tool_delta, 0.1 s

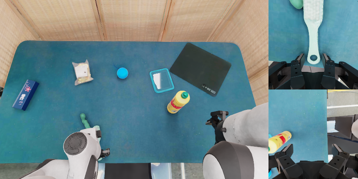R 259 555 41, -2 100 0, -9 -1 -100, 85. L -158 841 -22, 3 99 -13, 99 -1 17, 41. Camera 860, 2 94 35, 100 -2 0

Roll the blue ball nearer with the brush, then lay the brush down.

L499501498500500501460
